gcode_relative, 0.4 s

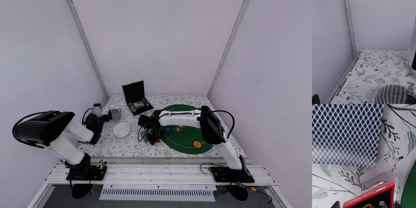R 181 21 35, 6 3 -100, 65 -76 1, 58. L 362 423 140, 97 24 -3, 24 -97 -9, 95. Camera -162 2 651, 77 2 -64, 1 -100 -1

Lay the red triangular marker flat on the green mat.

T1 G91 G1 X-0.9 Y0.2 Z-1.2 A0.0 B0.0 C0.0 S45.7
